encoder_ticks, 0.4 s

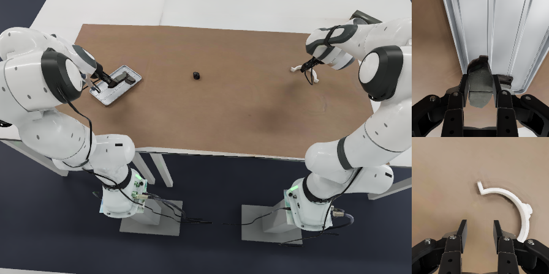R joints -20 6 16 -134 24 154 -58, 583 -417 80, 28 19 -94, 58 -82 0, 35. L joints 6 -14 10 -154 -35 148 -93, 434 515 77, 30 -25 -92, 62 79 -2, 34. Camera -285 29 969, 45 2 -89, 6 -100 1
1825,2118,2225,528,2324,3803,1388,35,2117,1894,2160,296,1646,3736,988,34

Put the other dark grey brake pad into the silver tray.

1794,2213,2190,589,2349,3867,1409,30,2144,1971,2215,322,1590,3785,1052,0
